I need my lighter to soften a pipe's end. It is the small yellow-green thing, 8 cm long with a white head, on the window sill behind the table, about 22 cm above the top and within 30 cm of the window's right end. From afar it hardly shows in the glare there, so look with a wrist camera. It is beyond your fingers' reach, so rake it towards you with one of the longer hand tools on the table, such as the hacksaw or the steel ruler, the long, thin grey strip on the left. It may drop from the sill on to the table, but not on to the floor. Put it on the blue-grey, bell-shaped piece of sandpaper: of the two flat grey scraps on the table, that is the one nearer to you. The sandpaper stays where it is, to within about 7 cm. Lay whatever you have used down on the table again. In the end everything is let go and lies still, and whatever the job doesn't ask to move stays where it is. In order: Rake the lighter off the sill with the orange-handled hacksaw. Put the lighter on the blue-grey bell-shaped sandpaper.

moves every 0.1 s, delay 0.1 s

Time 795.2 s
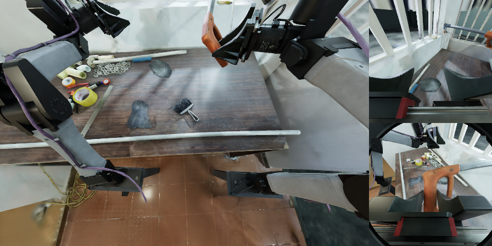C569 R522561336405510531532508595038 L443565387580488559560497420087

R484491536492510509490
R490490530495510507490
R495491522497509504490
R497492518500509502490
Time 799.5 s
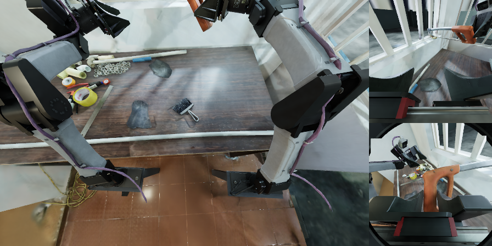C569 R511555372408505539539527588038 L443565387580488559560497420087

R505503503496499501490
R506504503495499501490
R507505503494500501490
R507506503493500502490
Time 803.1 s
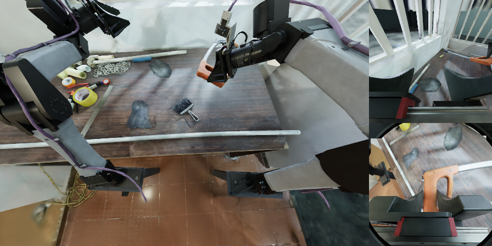C569 R525591329425561525547523585038 L443565387580488559560497420087

R514534472506493485490
R515534474505494485490
R516535475505494484490
R516532477505494485490
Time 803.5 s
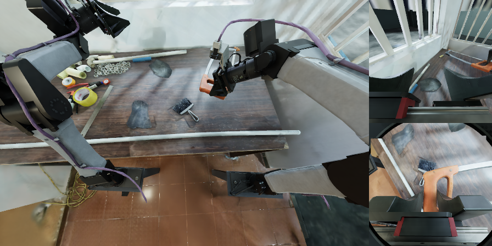C569 R529603322434572523546515588038 L443565387580488559560497420087

R512523482505495489490
R509519484504496493490
R506516486504497496490
R505516484503497497490
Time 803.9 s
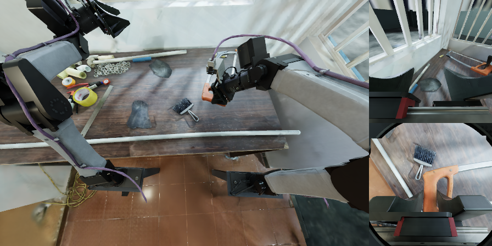C569 R532611319440576523544508589038 L443565387580488559560497420087

R504515483501498498490
R503513484
R502510486
R502507486
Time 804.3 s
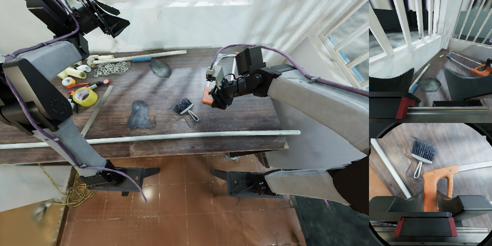C569 R533616318441577523544507589038 L443565387580488559560497420087

R502507486
R502507486
R502507486501498499490
R501504487
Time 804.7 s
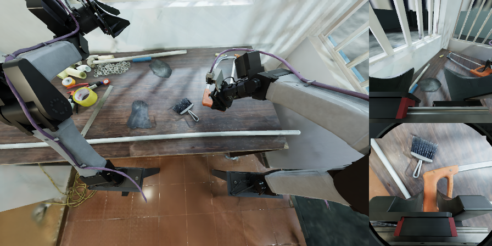C569 R533619317441577523544507589038 L443565387580488559560497420087

R501502488
R501500490
R501499490
R501500489
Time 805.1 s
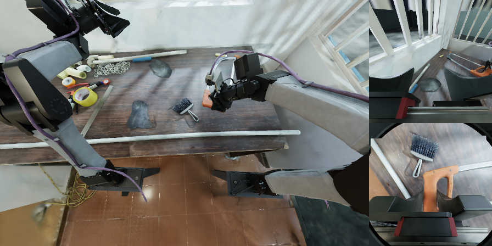C569 R533620316441578523544506590038 L443565387580488559560497420087

R501500489
R500499492
R500500495
R500501497
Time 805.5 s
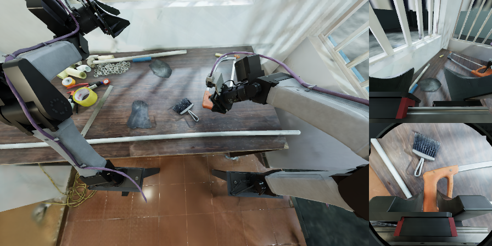C569 R533619314441577523543505590038 L443565387580488559560497420087

R500501498
hold
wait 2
R501482513
R502464526
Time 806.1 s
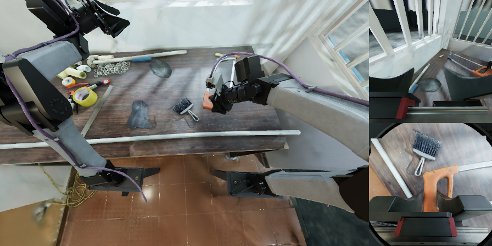C569 R534619313442578521542507590038 L443565387580488559560497420087

R500463545503501502490
R497474559507501505490
R500491553503501505490
R501504547498502505490
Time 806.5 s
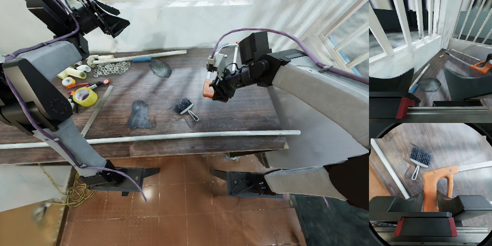C569 R533608327440576526543502590038 L443565387580488559560497420087

R499506546498502506490
R498503547500502506490
R498501548501502507490
R498502549501502508490
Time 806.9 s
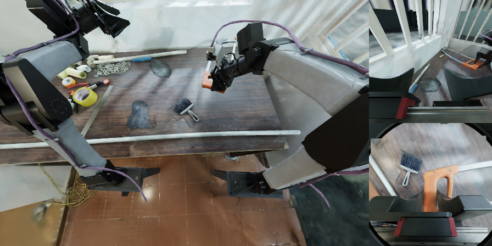C569 R532610340438574527544504590038 L443565387580488559560497420087

R498504548500502508490
R500512534498502507490
R500518521496502505490
R501523511495501505490
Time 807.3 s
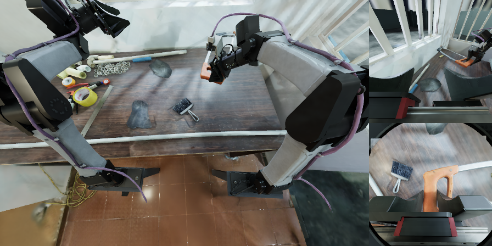C569 R532613351436571528545505589038 L443565387580488559560497420087

R500525511496501505490
R501525510497501505490
R502527506495501504490
R503528502493501503490
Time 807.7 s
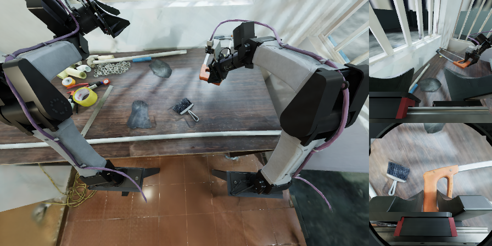C569 R531617354434570529545505589038 L443565387580488559560497420087

R503530499492501503490
R503528500493501503490
R503525500494501503490
R504523500494501503490
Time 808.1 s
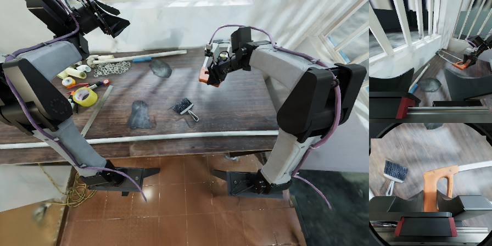C569 R531621354434570527545507589038 L443565387580488559560497420087

R504524499493501503490
R504525499493502503490
R504525499493502503490
R504521499494501503490
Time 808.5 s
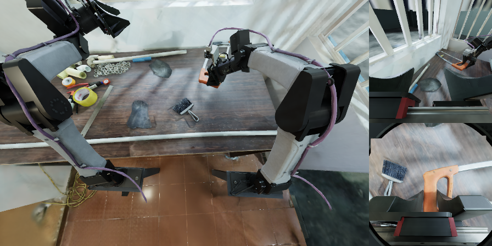C569 R531624354434570527545508589038 L443565387580488559560497420087

R504519498494501503490
R504517499494501503490
R504516498494501503490
R503516499495501503490
R503515499495501503490
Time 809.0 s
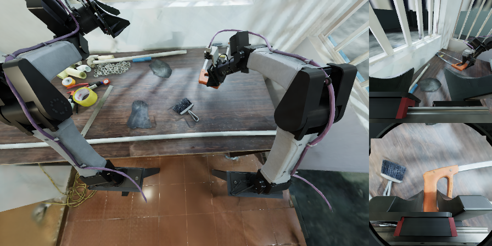C569 R531625354434570526545509589038 L443565387580488559560497420087

R503513499495501502490
R502508499497501502490
hold
R499501498
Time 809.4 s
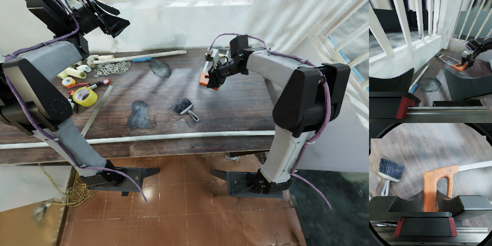C569 R532628355433570525545512589038 L443565387580488559560497420087

R499502498
R499502498
R499502498
R499502498
R499502498
R500502498
R500502498
R500502498
R500502498
R500502498
R500502498
R500502498
R500502498
R500501498
R500501498
R500502491
R500503485
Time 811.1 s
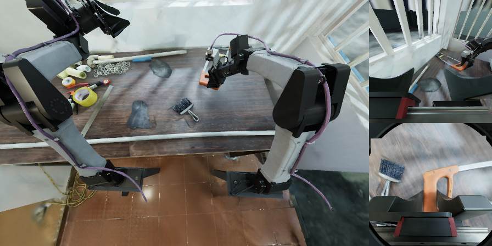C569 R532629355432569525545512589038 L443565387580488559560497420087

R495499471498505500490
R488492460496510501490
R490487467495511501490
R485485467495513500490
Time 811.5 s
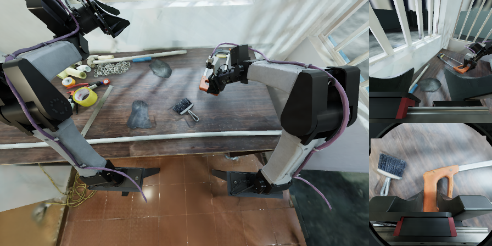C569 R531631345433569528548512587038 L443565387580488559560497420087

R484487466496516500490
R488489472496514499490
R488487472496516499490
R489488471497518499490
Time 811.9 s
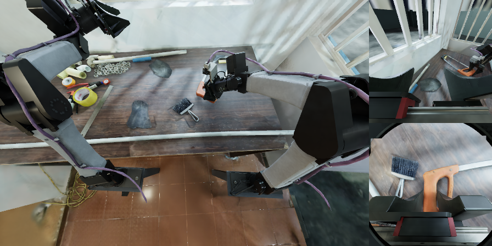C569 R526630336435569532555514582038 L443565387580488559560497420087

R486489466497519499490
R483488466497519499490
R483489468498517500490
R484489468499515500490
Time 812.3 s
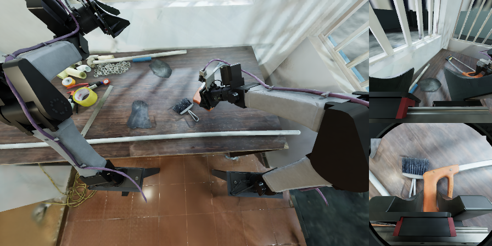C569 R520629323439570538565516575039 L443565387580488559560497420087

R485490468499513499490
R484489469500511499490
R483489470501511500490
R482489471502510500490
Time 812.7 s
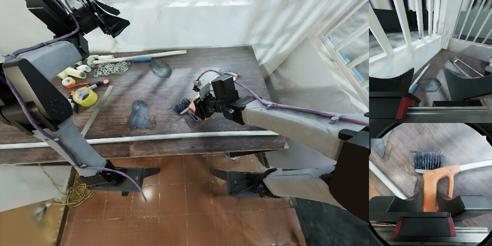C569 R514629310442572539569517571039 L443565387580488559560497420087

R489485485504509499490
R497480499506508498490
R503473507510506496490
R505468508514504494490
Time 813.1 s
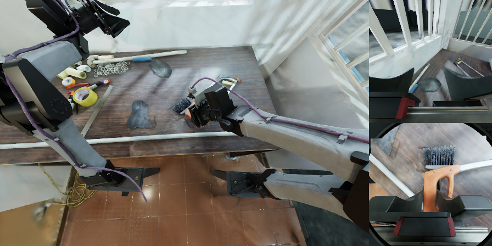C569 R511628303445573539571517568039 L443565387580488559560497420087

R512472520515496496490
R520479532516487497490
R526486538515480498490
R526490540515475498490
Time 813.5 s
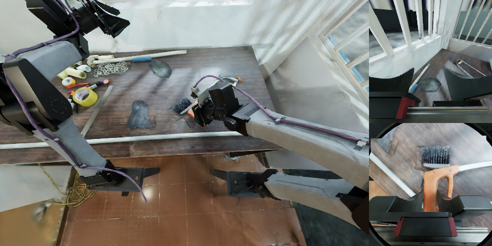C569 R518627307443573539567513573038 L443565387580488559560497420087

R521491540515470499490
R516490539515467500490
R515490538515466501490
R514491537516465502490
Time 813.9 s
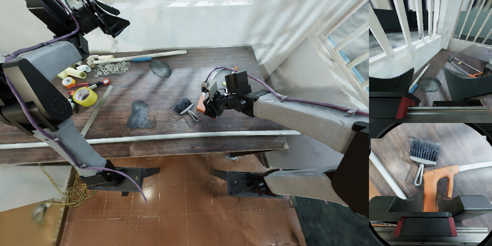C569 R529630316437573526548511587038 L443565387580488559560497420087

R513493536516465503490
R512495534517466504490
R504493528516473504490
R499498522515479504490
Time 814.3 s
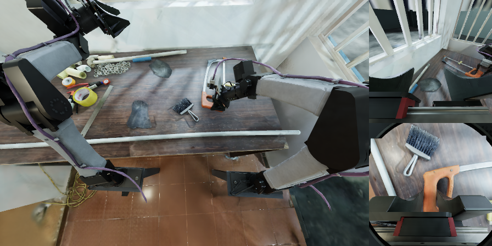C569 R537633324430571510523510597038 L443565387580488559560497420087

R496501518512483504490
R496501516510486503490
R496502514508489502490
R496501512507492502490
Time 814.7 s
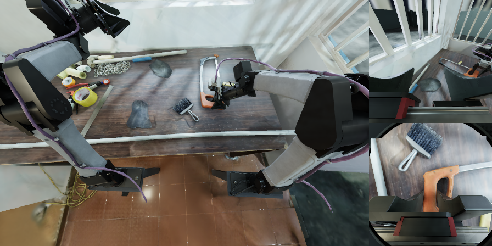C569 R537636326427569504511506599038 L443565387580488559560497420087

R496501510506493501490
R496501508505494501490
R496502508504495501490
R496503507503495501490
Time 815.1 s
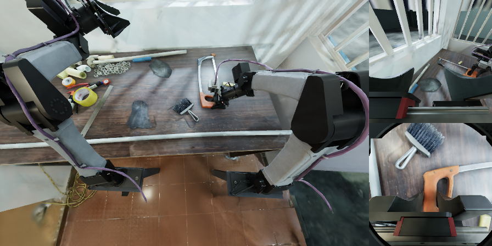C569 R536638327426568503507504600038 L443565387580488559560497420087

R497505507503496500490
R498505506503496500490
R499505504502496499490
R499505503502497498490
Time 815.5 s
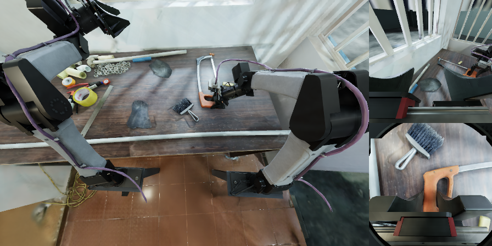C569 R536638327425566502506504600038 L443565387580488559560497420087

R499505504502497498490
R500506503502497497490
R500505503502497497490
R501505503502498497490
